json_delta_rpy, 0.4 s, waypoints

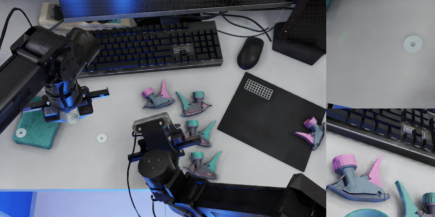R 323 -76 100, 95 1 -33, 14 -91 38, 31. L 319 123 154, 1 1 -100, 22 -98 -1, 24. Camera -8 -12 870, 43 -8 -90, -3 -100 7

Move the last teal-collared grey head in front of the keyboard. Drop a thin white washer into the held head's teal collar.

{"right": {"position": {"x": -17.7, "y": 109.7, "z": 4.6}, "rotation": {"roll": 20.3, "pitch": -15.2, "yaw": -1.7}, "grip": 0.21}, "left": {"position": {"x": -12.2, "y": -55.9, "z": 7.2}, "rotation": {"roll": -0.8, "pitch": 0.7, "yaw": -6.2}, "grip": 0.22}}
